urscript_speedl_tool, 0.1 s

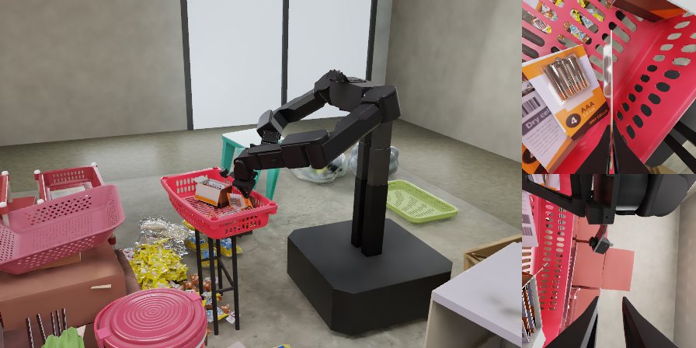R -82 607 1826, -64 -7 -77, 17 -98 -5, 23. L -57 714 1703, 4 96 27, 40 -27 88, 2. Camera 797, 0 34 94, 100 0 0

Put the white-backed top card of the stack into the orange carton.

speedl(in_tool([0.000, 0.000, 0.000, 0.00, 0.00, 0.00]), a=5) # right
rq_move(195) # right
speedl(in_tool([0.102, 0.026, -0.153, 0.17, 0.15, 0.20]), a=5) # left
rq_move(255) # left
